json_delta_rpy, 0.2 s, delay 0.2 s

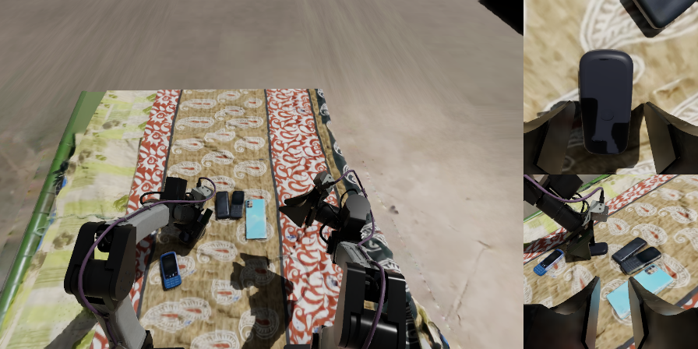R 355 -147 211, 51 86 1, 84 -49 -23, 29. L 392 152 20, 39 -28 -88, -56 -83 1, 74. Camera -59 -61 881, 62 -2 -79, -2 -100 1

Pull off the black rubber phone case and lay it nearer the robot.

{"right": {"position": {"x": -1.5, "y": -1.0, "z": -1.6}, "rotation": {"roll": 0.2, "pitch": 0.9, "yaw": 0.0}, "grip": 0.33}, "left": {"position": {"x": -0.1, "y": 0.6, "z": -0.1}, "grip": 0.85}}
